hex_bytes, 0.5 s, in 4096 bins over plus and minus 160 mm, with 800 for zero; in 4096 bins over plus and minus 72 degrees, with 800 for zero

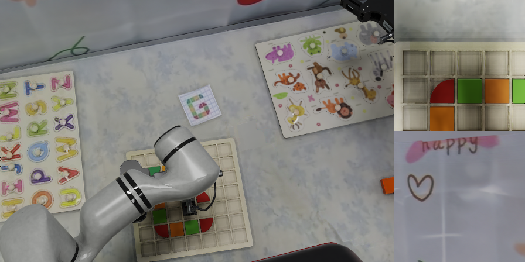R 283 737 475, -46 24 85, 88 2 47, 64. L -18 959 143, 0 100 -2, -14 2 99, 29. Camera 976, 0 96 28, 100 0 0

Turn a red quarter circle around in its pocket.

80080080080080080000080880E8087D27FF7FFAFA
